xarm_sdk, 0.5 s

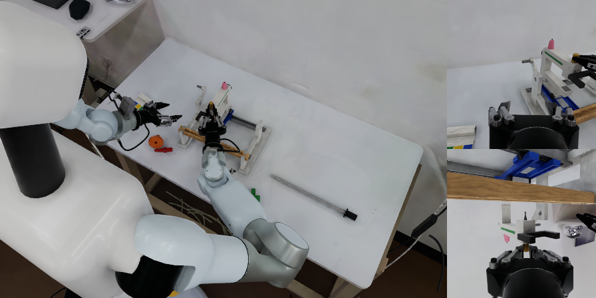R 582 65 179, 83 56 0, -56 83 0, 13. L 536 198 119, 83 -24 -50, -27 -96 0, 72. Camera -99 -422 1183, 46 30 -84, 52 -85 -2
right.set_servo_cartesian([582.1, 65.4, 179.4, -21.0, 89.8, 13.3])
right.set_gripper_position(126)
left.set_servo_cartesian([535.9, 198.5, 119.0, 179.7, -59.8, -15.4])
left.set_gripper_position(684)

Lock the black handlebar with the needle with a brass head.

right.set_servo_cartesian([576.0, 62.7, 179.7, -8.3, 89.8, 26.1])
right.set_gripper_position(219)
left.set_servo_cartesian([535.9, 198.5, 119.0, 179.8, -59.9, -15.5])
left.set_gripper_position(678)
